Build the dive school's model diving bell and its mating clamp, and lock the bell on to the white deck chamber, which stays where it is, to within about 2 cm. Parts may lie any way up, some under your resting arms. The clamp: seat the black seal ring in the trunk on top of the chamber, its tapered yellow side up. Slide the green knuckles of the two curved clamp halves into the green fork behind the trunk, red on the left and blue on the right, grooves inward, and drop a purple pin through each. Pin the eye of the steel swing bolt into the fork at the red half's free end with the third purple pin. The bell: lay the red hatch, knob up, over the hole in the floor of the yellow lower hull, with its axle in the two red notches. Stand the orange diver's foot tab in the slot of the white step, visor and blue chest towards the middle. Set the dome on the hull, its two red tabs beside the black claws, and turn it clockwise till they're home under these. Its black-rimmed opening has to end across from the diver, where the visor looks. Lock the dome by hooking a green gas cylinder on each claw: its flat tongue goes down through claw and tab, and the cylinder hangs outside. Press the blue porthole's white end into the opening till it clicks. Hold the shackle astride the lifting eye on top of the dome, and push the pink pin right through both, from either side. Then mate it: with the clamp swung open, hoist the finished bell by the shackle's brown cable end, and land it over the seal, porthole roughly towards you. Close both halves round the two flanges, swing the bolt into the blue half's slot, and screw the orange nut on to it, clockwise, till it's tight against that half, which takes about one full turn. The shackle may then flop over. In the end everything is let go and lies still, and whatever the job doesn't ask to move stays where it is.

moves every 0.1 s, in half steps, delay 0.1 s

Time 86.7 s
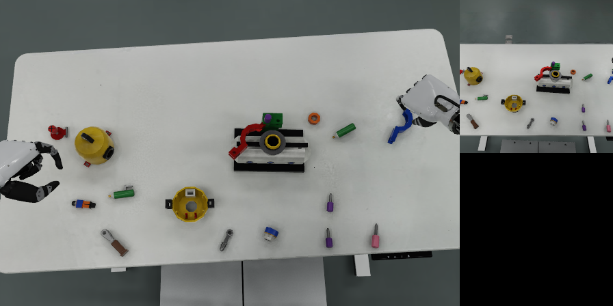C573 R601716339489599498449497586029e614643248 L419684295565576499511491599022e386622206

R508520498
R506520498500498496500
R508518498
R506516498500500496500
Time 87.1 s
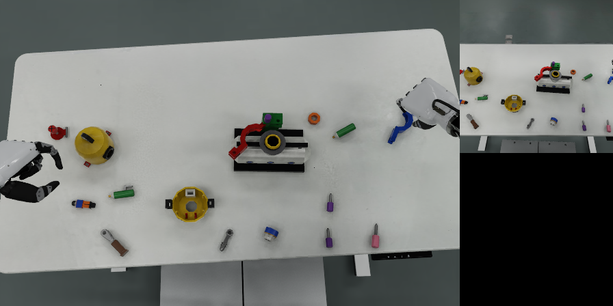C573 R603719339492600498448498585029e613644249 L419684295565576499511491599022e386622206

R506516498
R502514498500498498500
R504514498
R504512498500498498500
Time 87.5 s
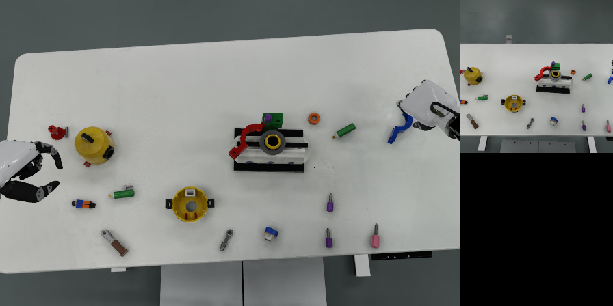C573 R604721339494600499448498585029e613645249 L419684295565576499511491599022e386622206

R504512498e496496506
R502510498500500498500e496496506
R502500506
R500504502
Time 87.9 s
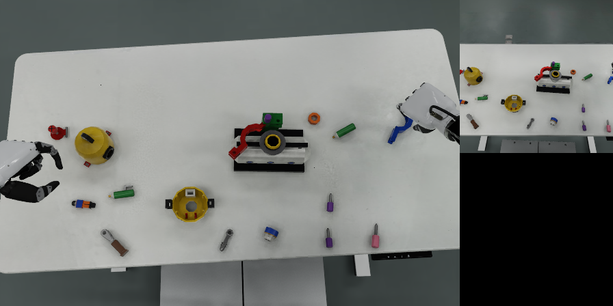C573 R604723339495600499447499585029e612645250 L419684295565576499511491599022e386622206

R502508500500500498500
R502510498
R502508500500498498500
R504508498
